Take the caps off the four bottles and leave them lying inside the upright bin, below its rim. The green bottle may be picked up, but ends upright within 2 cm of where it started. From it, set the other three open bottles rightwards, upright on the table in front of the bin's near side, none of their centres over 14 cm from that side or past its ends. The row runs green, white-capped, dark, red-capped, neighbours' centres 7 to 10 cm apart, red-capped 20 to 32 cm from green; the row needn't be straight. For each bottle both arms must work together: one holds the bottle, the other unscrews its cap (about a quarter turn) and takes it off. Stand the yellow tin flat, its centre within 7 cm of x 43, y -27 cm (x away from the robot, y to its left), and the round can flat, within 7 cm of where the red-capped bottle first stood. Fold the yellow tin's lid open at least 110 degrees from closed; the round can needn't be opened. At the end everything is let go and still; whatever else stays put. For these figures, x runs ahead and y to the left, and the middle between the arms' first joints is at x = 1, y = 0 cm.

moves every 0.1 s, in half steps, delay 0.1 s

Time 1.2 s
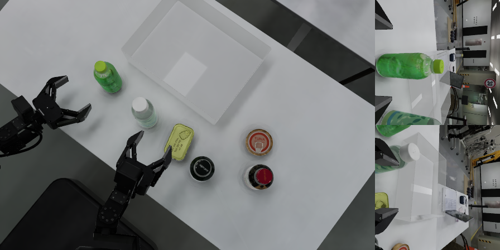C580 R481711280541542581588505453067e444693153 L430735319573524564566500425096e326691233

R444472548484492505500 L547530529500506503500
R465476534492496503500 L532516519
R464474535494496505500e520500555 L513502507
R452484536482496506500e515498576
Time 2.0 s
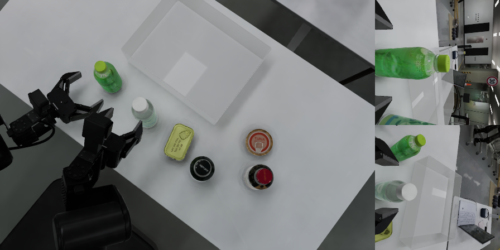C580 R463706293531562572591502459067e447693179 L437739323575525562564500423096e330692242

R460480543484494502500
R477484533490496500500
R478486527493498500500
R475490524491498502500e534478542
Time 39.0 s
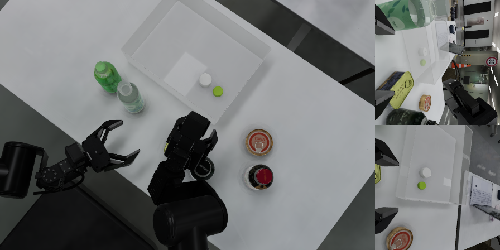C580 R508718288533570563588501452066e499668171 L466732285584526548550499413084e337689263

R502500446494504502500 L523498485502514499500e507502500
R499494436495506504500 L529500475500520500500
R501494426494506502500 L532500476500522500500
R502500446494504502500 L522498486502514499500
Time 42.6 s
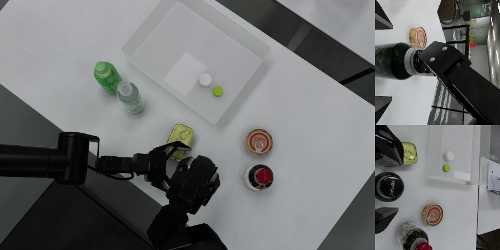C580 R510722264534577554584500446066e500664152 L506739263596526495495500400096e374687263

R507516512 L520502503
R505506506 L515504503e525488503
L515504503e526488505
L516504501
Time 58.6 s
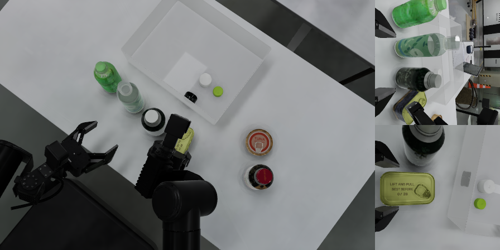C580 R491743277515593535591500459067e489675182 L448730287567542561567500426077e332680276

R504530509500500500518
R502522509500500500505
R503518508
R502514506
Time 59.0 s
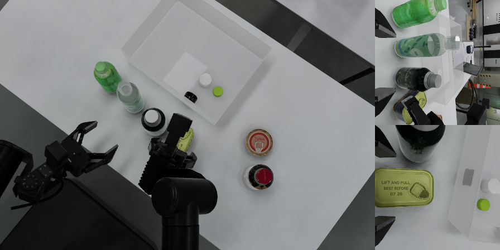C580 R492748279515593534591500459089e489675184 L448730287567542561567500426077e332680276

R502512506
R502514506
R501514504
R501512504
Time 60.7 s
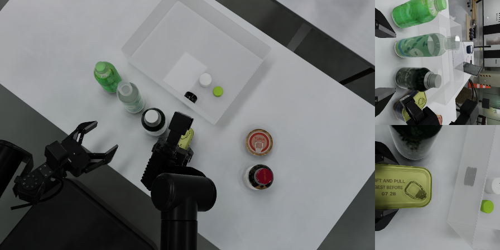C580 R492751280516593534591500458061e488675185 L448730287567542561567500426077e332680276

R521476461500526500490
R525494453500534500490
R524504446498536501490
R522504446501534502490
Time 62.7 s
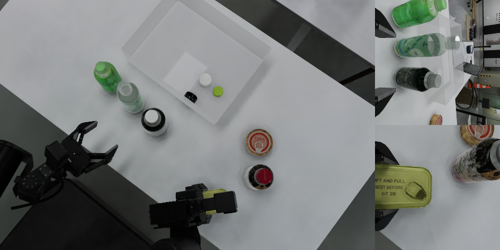C580 R512749242537593506515500401061e474686155 L448730287567542561567500426077e332680276

R505512494
R504514495500504500490
R504512495
R500508497
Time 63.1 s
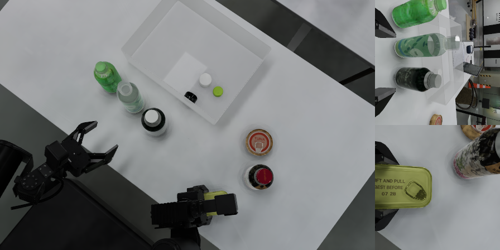C580 R512751241537593505513500401061e473687155 L448730287567542561567500426077e332680276

hold
hold
hold
R499500498500500500522
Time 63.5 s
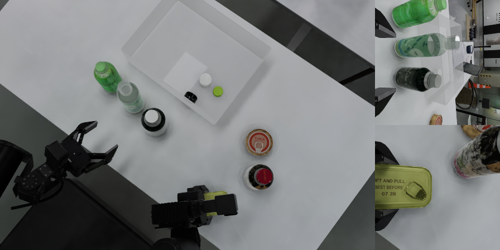C580 R513752241537593505513500401061e473687155 L448730287567542561567500426077e332680276

R499500498500500500522
R500500500500500500519
R500498500500500500506
hold
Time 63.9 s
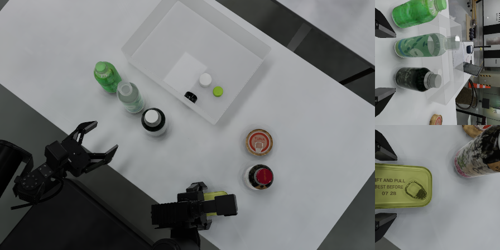C580 R512752240537593505513500401082e473687155 L448730287567542561567500426077e332680276

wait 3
R507496502512500506500
R512492503524500512500
R520490497530500513500
R519490495531500514500
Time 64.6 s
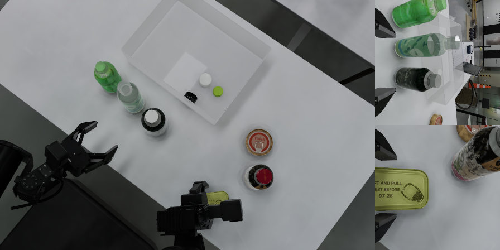C580 R514750242531593517512514402082e473685151 L448730287567542561567500426077e332680276

R514490492531498514500
R506488491534498515500
R500488487531496514500
R500490487531496514500
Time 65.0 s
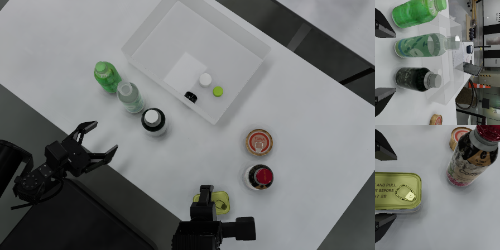C580 R515747243520589542511540409082e474682142 L448730287567542561567500426077e332680276

R503490488533494513500
R502492483531494514500
R504494482530494513500
R505494484530494513500
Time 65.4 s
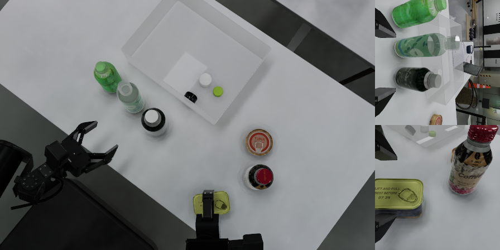C580 R515744243510578562510561421082e474679134 L448730287567542561567500426077e332680276

R502494483530492513500
R503494485531492511500
R505494484531492511500
R505496484531492511500
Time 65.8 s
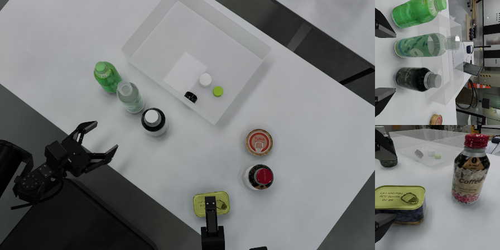C580 R514740241498557582507582443082e476676131 L448730287567542561567500426077e332680276

R506496485530492510500
R506494488529492508500
R504498502515496503500
R504500515
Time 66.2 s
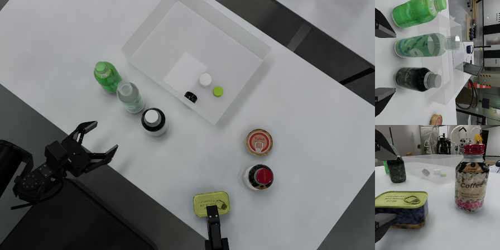C580 R514739239490538592504593462082e478675132 L448730287567542561567500426077e332680276

R499494518
R498492514
R497488510
R499484508
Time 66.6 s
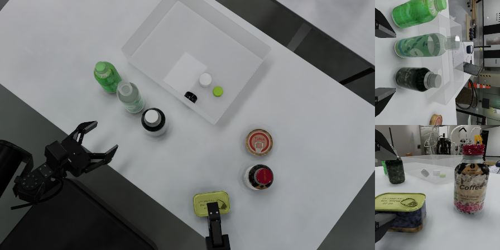C580 R515738241490538592504593462082e479675133 L448730287567542561567500426077e332680276

R501482504
R500484503
R500482503
R499480506
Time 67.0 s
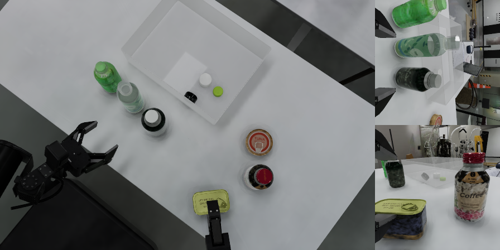C580 R514735242490537592504593463082e479675133 L448730287567542561567500426077e332680276

R500474513
R499468521
R499464531
R498462540
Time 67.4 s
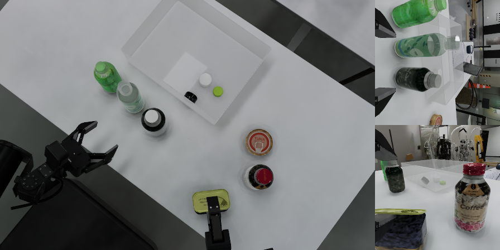C580 R514730245489538592504592462082e479675132 L448730287567542561567500426077e332680276

R496466551
R494474555
R492490559
R492500559
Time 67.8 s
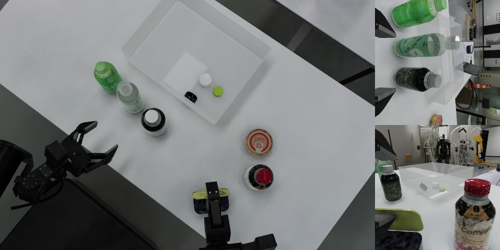C580 R513725254490538592504592462082e479677137 L448730287567542561567500426077e332680276

R493514553
R495518546
R497514532
R502478506
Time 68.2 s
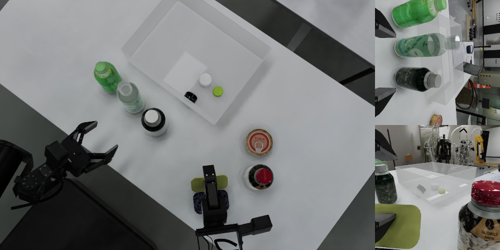C580 R512728264490538592504593463082e479680144 L448730287567542561567500426077e332680276

R503448485
R505464484
R501494492
R498502497
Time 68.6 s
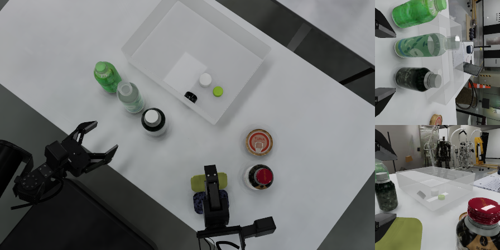C580 R513721263490537592504593463082e479679142 L448730287567542561567500426077e332680276

hold
hold
hold
hold
R503470480500500500484
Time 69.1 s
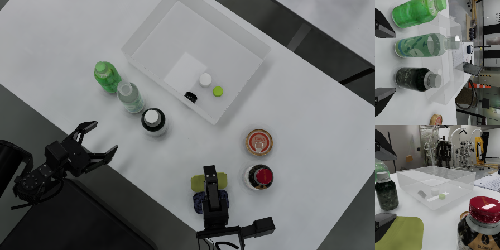C580 R512721262489537592504593463082e479679141 L448730287567542561567500426077e332680276

R505440461500500500484
R515438453493498490489
R519450455487496483500
R527474477482496476500
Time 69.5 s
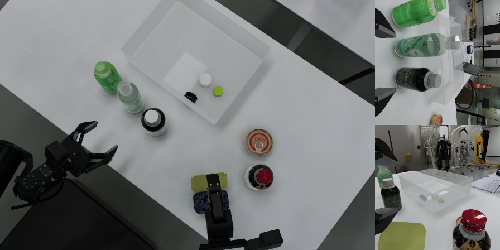C580 R514711255490541591508591460067e480675135 L448730287567542561567500426077e332680276

R531500494478496471500
R528504504480496470500
R528500507481496472500
R529502508481496472500
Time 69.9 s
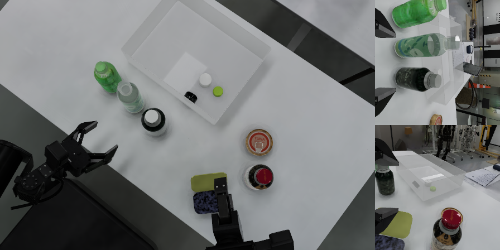C580 R521711253498556583526580447067e485671134 L448730287567542561567500426077e332680276

R529502508480496470500
R529502508478496471500
R529500508481494472500
R530500510481494472500
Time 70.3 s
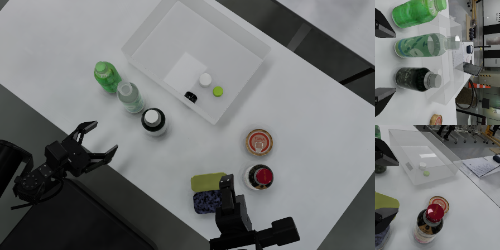C580 R527713253510568573543563436067e490668137 L448730287567542561567500426077e332680276

R529502508478496471500
R529500508480496470500
R527500509481494472500
R527500509481494472500
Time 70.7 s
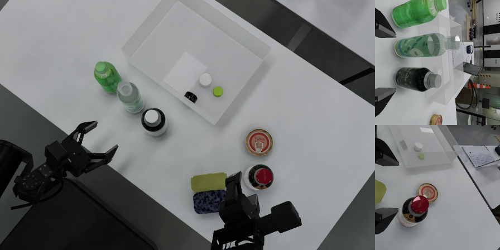C580 R534714254523575562556541428067e494667142 L448730287567542561567500426077e332680276

R532502509481496472500
R518500507488498484500
R513500507490498487500
R516504505488496484500
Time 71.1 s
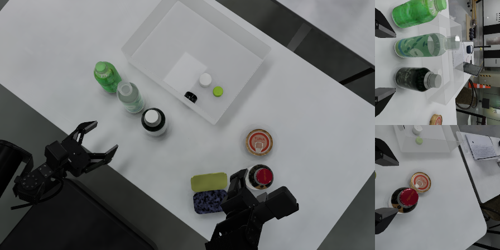C580 R539715255535577553563523426067e497666146 L448730287567542561567500426077e332680276

R515502506488496484500
R511500504492498489500
R508502504493498490500
R512504503492498489500
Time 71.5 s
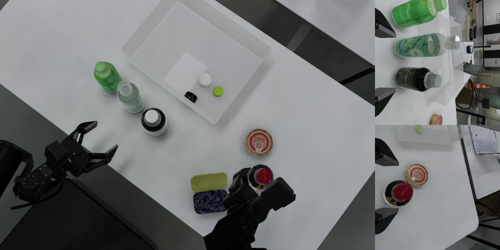C580 R542715255542577548566510426067e498665149 L448730287567542561567500426077e332680276

R512504506490498487500
R511502504492498489500
R504500505496498495500
hold
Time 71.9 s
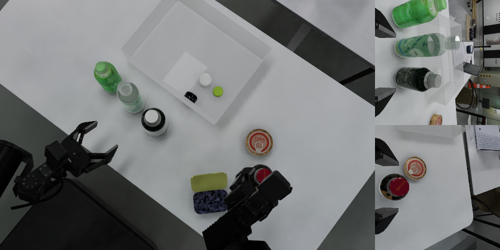C580 R544716255547577544567501426067e499665152 L448730287567542561567500426077e332680276

hold
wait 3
R506514508
R514526515
R512524516
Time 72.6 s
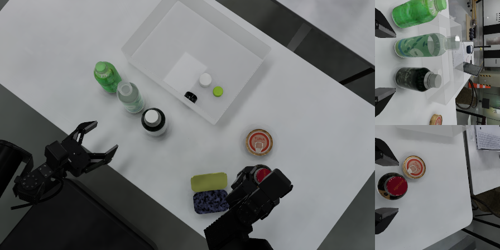C580 R546718256548577543568500426067e499666153 L448730287567542561567500426077e332680276

R511516514
R510514513
R507512510
R506510508
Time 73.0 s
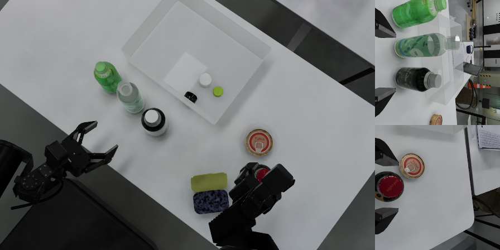C580 R548721258547577543568500426067e499667156 L448730287567542561567500426077e332680276

R508510507
R506510508
R506508508
R504504505
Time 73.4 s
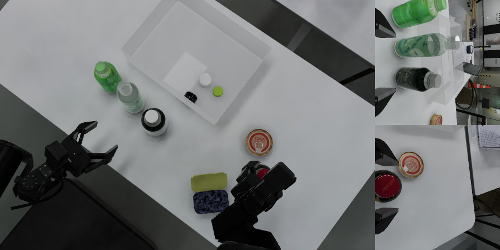C580 R549724260547577543567500426067e499667158 L448730287567542561567500426077e332680276

hold
hold
hold
R501500502500502500460 L500500500500500500519
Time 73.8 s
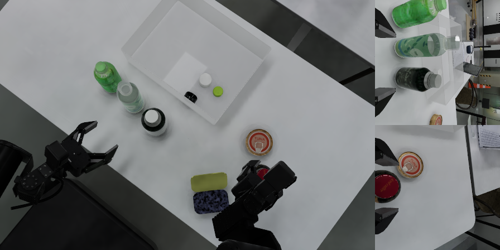C580 R550724260547577543567500426067e499667159 L448730287567542561567500426077e332680276

R501500502500502500460 L500500500500500500519
R498500501500500500460 L500500500500500500513
R500500500500500500464
R500500500500500500464
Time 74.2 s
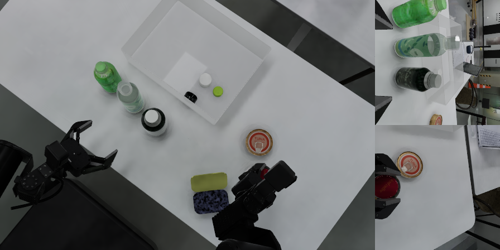C580 R550724260548577543567500426037e499667159 L448730287567542561567500426096e332680276

R500500500500500500464
hold
R498470501
R497440502
R504432509
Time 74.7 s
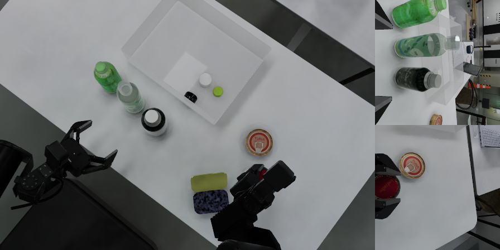C580 R548722260546578542567500426037e499667159 L448730287567542561567500426096e332680276

R493442528503496498490
R474452545502492499490
R468452554504492499490
R462468556504490499490
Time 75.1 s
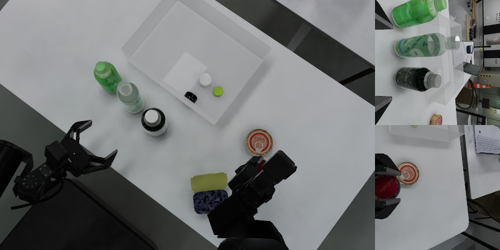C580 R545712265546578544569500428037e500665162 L448730287567542561567500426096e332680276

R455484557502490499490
R449492559502490499490
R441492548503490500490 L517500492500506497500
R433492531503490500490 L532502483502514496500
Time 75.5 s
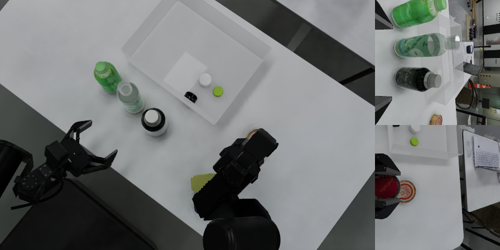C580 R536710275543577547574500433037e499667169 L449730286568542560566500425096e333680276

R428494525503490500490 L537500482504518495500
R426498511500490500490 L541502481504518495500
R424498500500492500490 L545504480504520495500
R425498494501492502490e474526489 L547504479502522493500
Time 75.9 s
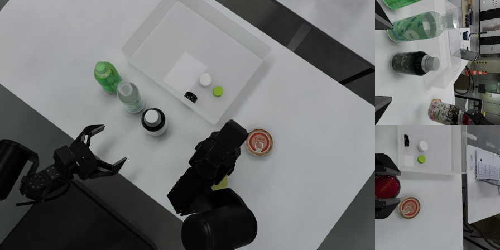C580 R524710278540577550578500437037e497670171 L456731283575539553557499418096e335681277

R426500491501492502490 L544504482504520492500
R426500489501492502490 L545506480505520494500
R427498487501492502490 L546508478504520495500
R433514488501494502490 L547506479504522495500
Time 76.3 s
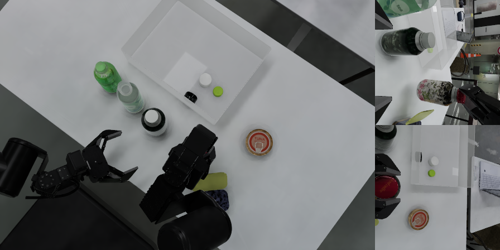C580 R507709276537577552582500442037e492675168 L467732277586534539542498409096e341682277

R444524492 L544506482504520495500
R454526492500496500490 L537506486504516495500e522510489
R468516494 L529504488504512495500e516510488
R482518496 L521506491500508497500
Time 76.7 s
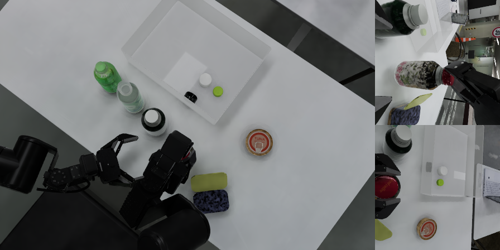C580 R497714274535577553583500445037e488678165 L475733272592529527528499404096e346683276

R492520499 L520504493500508497500
R494520499 L518502494502508496500
R496516501 L515502493503508498500
R496514501 L514502495502506499500
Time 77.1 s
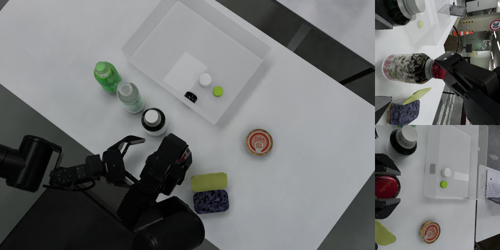C580 R495717274535577553584500445037e487679164 L478734271594527522523499403096e349684275

R498514501 L515500496502506499500
R498514501 L514502495502506499500
R497512500 L512500496502506499500
R497506500 L508500497
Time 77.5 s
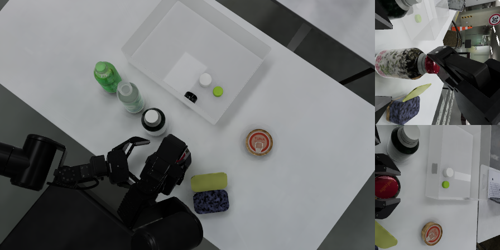C580 R495721274535577553584500445037e486679164 L481735269595527518519500402096e351684275

hold
hold
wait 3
L521504504
L539510508
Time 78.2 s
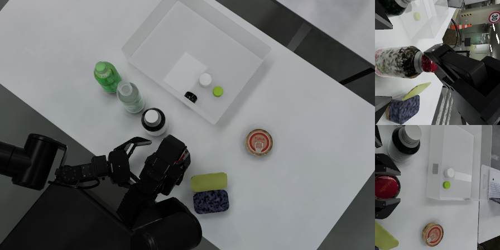C580 R494721274535577553584500445037e486680163 L482735269595527517517500402096e353684274

L546510510
L540510512
L533508510
L520504507
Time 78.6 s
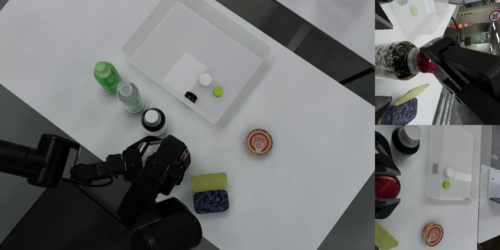C580 R495721274535577553584500445037e486680163 L491738270595526516517500401096e360685272

L516502508
L516504508
L518502507
L516502505
